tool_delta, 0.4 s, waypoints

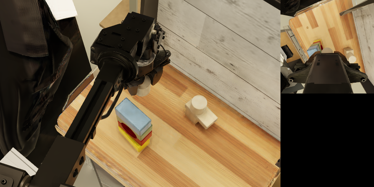R 3 613 291, 1 100 2, 86 -1 51, 28. Camera 770, 0 91 40, 100 0 0

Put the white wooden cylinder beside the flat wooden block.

R505539539502499493489
